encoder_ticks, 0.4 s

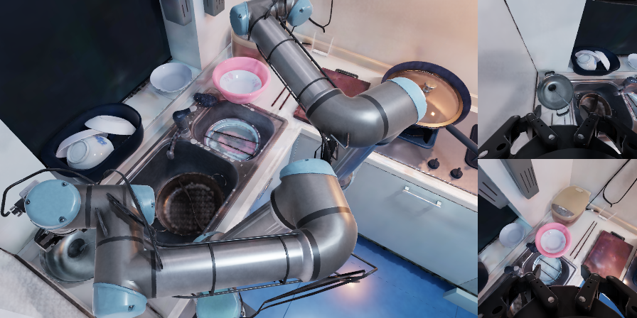R joints -115 -81 -90 -81 85 -157, 382 -566 617, 23 -21 -95, -75 -66 -4, 88. L joints -44 -54 -111 -86 71 -138, 373 284 597, 45 -1 -89, 2 -100 2, 88. Camera -127 299 1315, 32 -46 -83, -82 -57 0
736,1129,1022,1122,3017,261,88,1549,1431,785,1072,2854,474,88

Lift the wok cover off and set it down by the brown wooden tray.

498,982,1143,1101,3042,300,88,1549,1431,785,1072,2854,474,88
